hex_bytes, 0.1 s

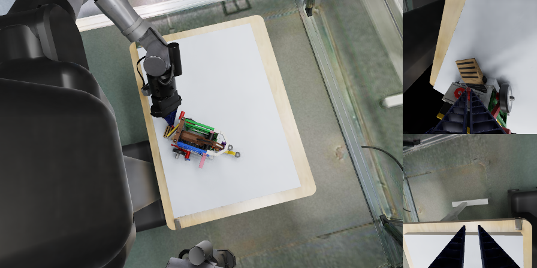R 48 842 -237, 22 96 -16, -97 21 -12, 23. L -115 936 196, 3 84 -55, 67 39 63, 6. Camera 995, 0 99 17, 100 0 0

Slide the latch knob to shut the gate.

800800800800800800C907E37D481E8227776BFF6E
